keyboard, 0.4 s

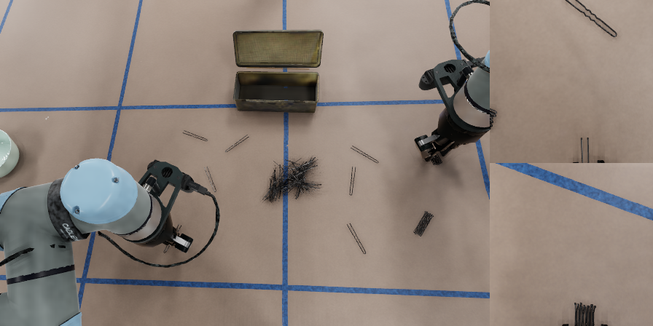R 317 694 298, 1 100 0, 96 -1 29, 33. L -220 693 135, 0 100 0, 89 0 -45, 20. Camera 706, -10 92 39, 99 10 0

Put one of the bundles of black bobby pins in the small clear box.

R> x18 L> d1 r1
